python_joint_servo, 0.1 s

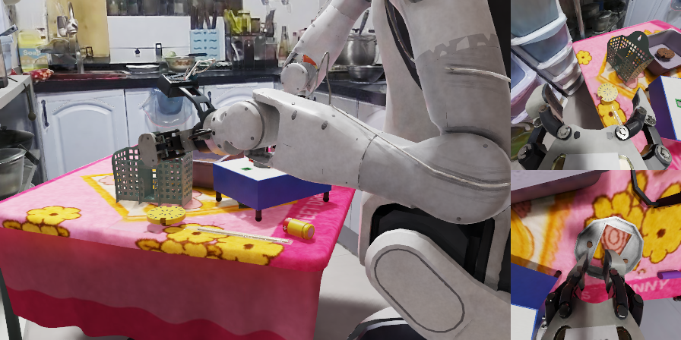R joints 21 -74 -81 -82 67 7 16, 512 -272 53, 30 2 -95, 10 -100 1, 25. L joints 112 -79 -89 -121 79 -2 -26, 454 247 193, 95 -13 -29, -13 -99 0, 126. Camera -159 890 395, 52 -81 -28, -84 -54 0
right.servo_j([0.366, -1.284, -1.419, -1.436, 1.169, 0.120, 0.280])
right.gripper.move(0.025)
left.servo_j([1.960, -1.387, -1.554, -2.118, 1.371, -0.034, -0.455])
left.gripper.move(0.126)

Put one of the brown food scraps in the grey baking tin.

right.servo_j([0.362, -1.292, -1.406, -1.451, 1.184, 0.140, 0.258])
right.gripper.move(0.027)
